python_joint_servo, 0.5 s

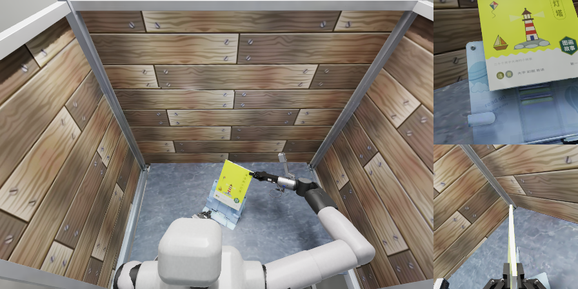R joints -65 106 42 -86 111 12 55, 483 -228 292, 39 90 -19, 69 -43 -58, 7. L joints 20 18 30 -101 0 -3 -3, 380 -3 30, 79 -57 -22, -59 -80 -7, 4. Camera -86 -48 1173, 66 0 -75, 1 -100 0
right.servo_j([-1.127, 1.857, 0.727, -1.497, 1.929, 0.211, 0.961])
right.gripper.move(0.007)
left.servo_j([0.341, 0.314, 0.532, -1.764, -0.002, -0.060, -0.052])
left.gripper.move(0.004)

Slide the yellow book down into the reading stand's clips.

right.servo_j([-1.158, 1.896, 0.732, -1.469, 1.957, 0.187, 0.971])
right.gripper.move(0.000)
left.gripper.move(0.000)
